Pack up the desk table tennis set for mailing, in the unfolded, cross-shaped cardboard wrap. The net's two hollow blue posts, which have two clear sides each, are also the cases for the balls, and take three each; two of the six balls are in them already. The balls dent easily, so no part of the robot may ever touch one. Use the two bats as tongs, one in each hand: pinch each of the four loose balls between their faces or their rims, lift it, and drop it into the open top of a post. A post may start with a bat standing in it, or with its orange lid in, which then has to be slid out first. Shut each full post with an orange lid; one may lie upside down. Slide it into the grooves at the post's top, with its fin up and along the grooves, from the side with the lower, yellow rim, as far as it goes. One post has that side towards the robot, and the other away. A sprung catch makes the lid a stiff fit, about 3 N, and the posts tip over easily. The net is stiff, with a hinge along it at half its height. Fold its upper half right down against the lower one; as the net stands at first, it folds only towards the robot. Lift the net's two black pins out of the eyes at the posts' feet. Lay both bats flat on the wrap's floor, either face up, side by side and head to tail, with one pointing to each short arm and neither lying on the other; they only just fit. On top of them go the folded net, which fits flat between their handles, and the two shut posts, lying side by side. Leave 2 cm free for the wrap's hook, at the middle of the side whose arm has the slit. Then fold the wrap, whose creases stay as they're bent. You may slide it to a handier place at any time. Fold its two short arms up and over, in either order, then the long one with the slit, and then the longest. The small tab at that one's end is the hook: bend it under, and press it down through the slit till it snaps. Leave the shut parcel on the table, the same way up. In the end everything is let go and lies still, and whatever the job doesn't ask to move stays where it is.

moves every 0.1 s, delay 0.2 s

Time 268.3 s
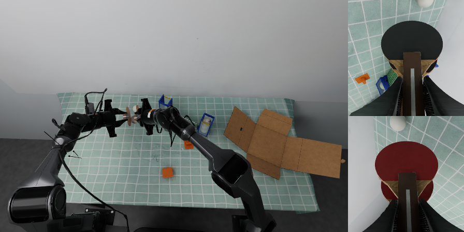C560 R463679352438567541513561422022 L451677351549571550486449585022

R529463517503500502490 L531463520
R531469518503499502490 L532470524
R522477511502499502490 L523480520
R522481512502498502490 L524485522502498499490
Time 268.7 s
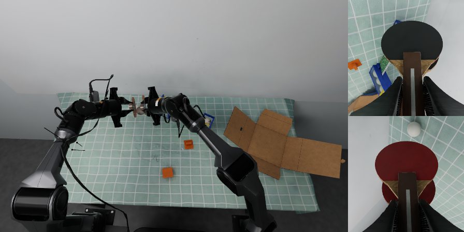C560 R472668358439567543513562422022 L461665355550572549488450586022

R525482514502498502490 L526486525503498499490
R521484511502499502490 L522487522503498500490
R523486513502499503490 L525488524504498499490
R524489514502499503490 L525489526504498499490
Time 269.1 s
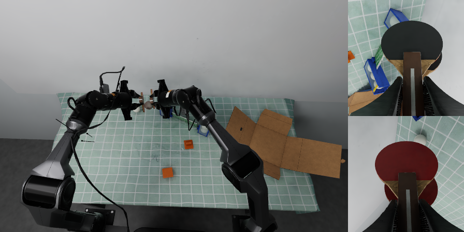C560 R481665363439567543513562423022 L470662361550573547488452587022

R521491512502498502490 L522489524505498499490
R519494510 L521492523505498499490
R516498508 L517493521505497499490
R514499507 L515494522506497499490
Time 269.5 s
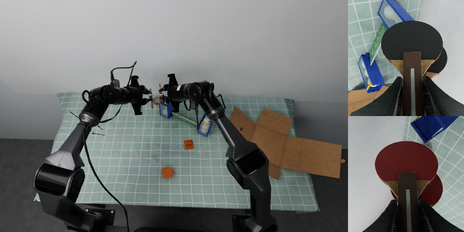C560 R489664369439565544512563424022 L478663365550573546488453587022

R512501506 L513493520506497499490
R510502504 L510491519506497499490
R507504502 L508491517506497499490
R505505501 L506492515506498499490
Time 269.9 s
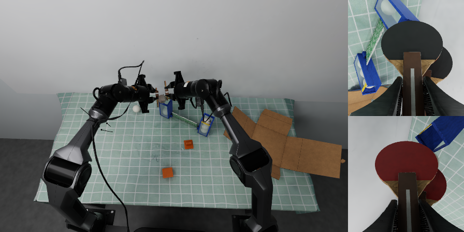C560 R495664372438564545512564424022 L484665369549574546488454588022

R504506501 L505492515506498499490
R504505502 L504492515507498499490
R503505502 L504492515507497498490
R502503502 L503490514507497498490
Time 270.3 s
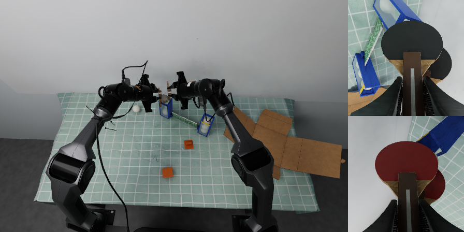C560 R497665373438565544513564424022 L486667370549575545488454588022

L501489512506498499490
L500489511506498499490
R498500500 L500488510506498499490
R498500500 L499487509506498499490
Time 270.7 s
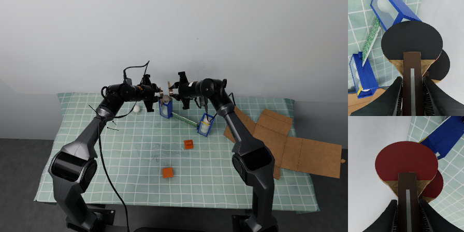C560 R498666374438565544513564424022 L487668371549574546488454588022

L500487510506498499490
L500488508505498498490
R498500499 L500491506504499499490
R498500498 L500496503
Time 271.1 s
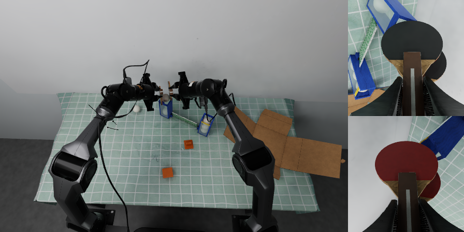C560 R498666374437564544513564424022 L487667373549573548487451586022

R498500498 L501497501
R498499498
R498498498
R498498498
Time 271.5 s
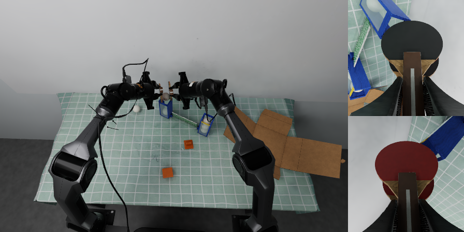C560 R499667374437564544512564424022 L487665374549572550486449585022

R498499498
R498499498
R498499498
R498499499
R498499499
R498499499
R499499499
R499499499
R499499499
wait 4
R498504501 L499504502
R498507502 L499508503
R497510504 L498511504
R498510504 L499510504
R500510503 L498510502
R501510502 L497509500
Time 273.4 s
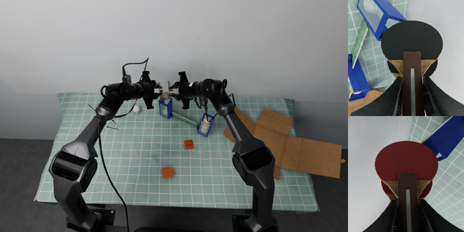C560 R498667374437564544512565425022 L487666375548571551487448584022

R505509503 L495507499
R508508504 L492507498
R511507505 L490506498
R510507505 L492505498
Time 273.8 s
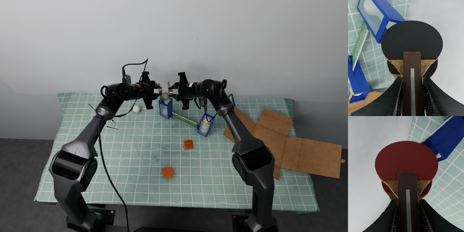C560 R498668374436564544512565425022 L486667375549571551487448585022

R510506505 L493503498
R510506505 L494503499
R510506505 L494503499
R510506505 L494503499
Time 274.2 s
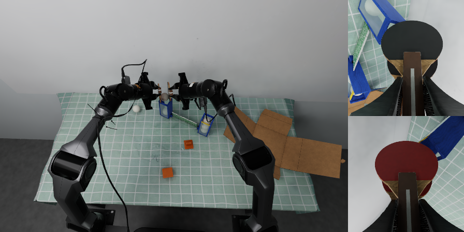C560 R498668374435563543512564424022 L486667375549571551487448585022

R510505505 L494503499
R509504505 L494503499
R508503505 L494502500
R506502504 L496502500
R506501504 L497502500
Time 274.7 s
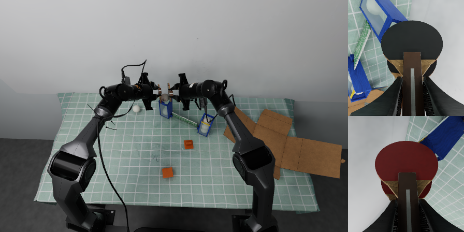C560 R498669374436564542513564424022 L486668374550571550486449585022

R505501504 L497502500
R504501503 L497502501
R502501502 L497501501
L498501501
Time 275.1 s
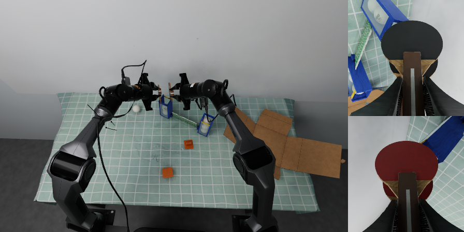C560 R499669374436564543512564424022 L486668374550571550487450585022

hold
hold
hold
R491490501503501500490 L490493501
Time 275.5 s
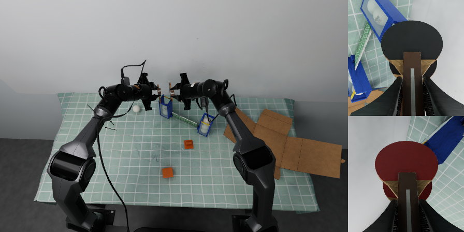C560 R500669375436564543513564424022 L485668374550571550486449585022

R481480501504502500490 L480485502500501499490
R468484502506503500490 L469492502
R457493500507503501490 L464500502500503498490
R453505499506502501490 L465508502500503497490
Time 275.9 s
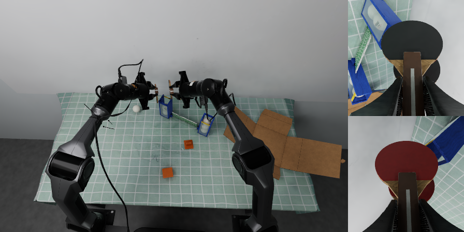C560 R498666376438563547512567426022 L481667375549571550487450585022

R455515499506502500490 L466518499499504496490
R458519499506503500490 L468523498498504496490
R461521499506503499490 L470525498498504496490
R464526497505503499490 L470525497499504496490
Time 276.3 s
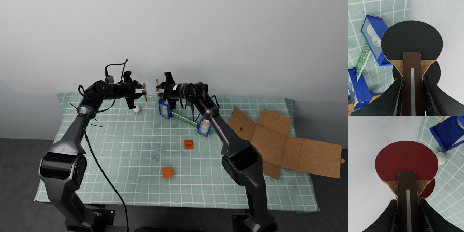C560 R484667376439560552511571431022 L467669377551570550487449585022

R467531496504503498490 L469528497499503495490
R470533495504502497490 L469528497499503495490
R472534495503502497490 L472529497499503495490
R475533495503501498490 L476527496499503495490
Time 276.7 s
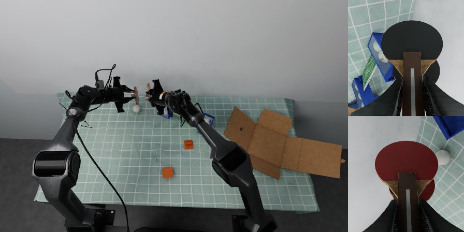C560 R473676375442558557512575435022 L456676377555568549487448585022

R478529496503501499490 L481524496499503495490
R482523496 L487521496499503495490
R486516497 L492515496499503496490
R488513497502500500490 L495513497499502496490
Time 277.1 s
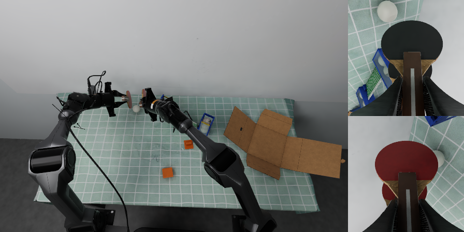C560 R466686374445559559514576437022 L446684377557566550487448584022

R489511498 L497512497499502496490
R490510498 L498511497499502496490
R490509497 L499510496498502495490
R490507498 L499510496498502495490
